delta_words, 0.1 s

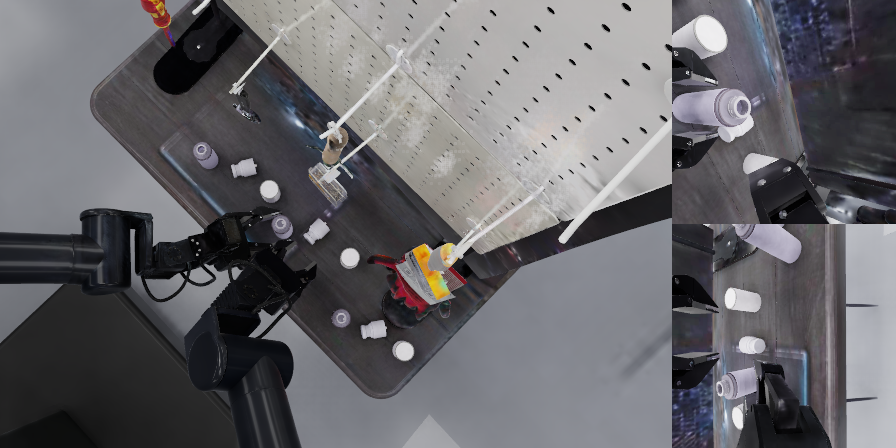R -46 1279 90, 40 83 40, -70 0 71, 38. L -85 1362 147, 82 50 29, 34 0 -94, 44. Camera 1401, 1 99 11, 100 -1 0

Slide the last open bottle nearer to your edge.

R right 0 tipaway 0 open 1 L left 25 up 18 near 10 tipaway 0 open 1
